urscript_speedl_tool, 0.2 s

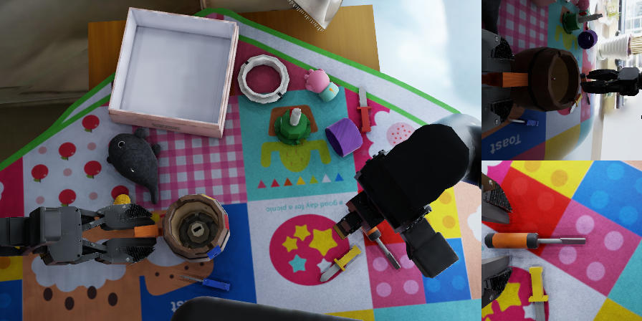R 203 1097 165, 0 100 -1, -82 -1 -58, 41. L -149 1048 131, 88 47 9, 11 0 -99, 16. Camera 1115, 0 97 23, 100 0 0

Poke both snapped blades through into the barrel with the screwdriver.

speedl(in_tool([0.011, 0.001, 0.005, -0.01, 0.24, 0.01]), a=5) # right
rq_move(124) # right
speedl(in_tool([0.000, 0.000, 0.000, 0.00, 0.00, 0.00]), a=5) # left
rq_move(255) # left
